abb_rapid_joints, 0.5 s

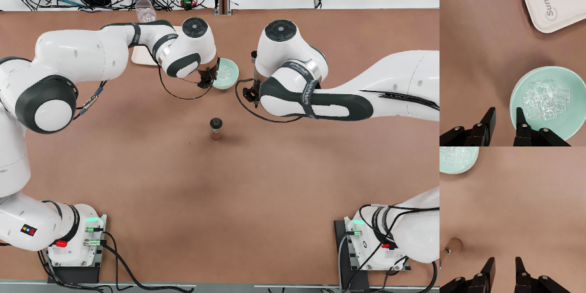R joints 36 7 10 -122 -2 130 47, 389 -126 203, 1 -1 -100, 2 -100 1, 29. L joints -23 40 -22 -95 24 139 -118, 545 50 97, 14 -8 -99, 86 -48 16, 29. Camera -62 -7 1060, 33 2 -95, 1 -100 -2
T_ROB_R: MoveAbsJ [35.6,6.7,10.1,-122.5,-1.7,129.7,46.7], vmax, fine, tool0;
T_ROB_R: g_MoveTo 29.1;
T_ROB_L: MoveAbsJ [-23.5,40.1,-22.0,-94.8,24.2,139.4,-117.8], vmax, fine, tool0;
T_ROB_L: g_MoveTo 29.2;

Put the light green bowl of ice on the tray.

T_ROB_L: MoveAbsJ [-25.7,45.4,-19.7,-91.4,25.3,142.0,-118.3], vmax, fine, tool0;
T_ROB_L: g_MoveTo 29.0;
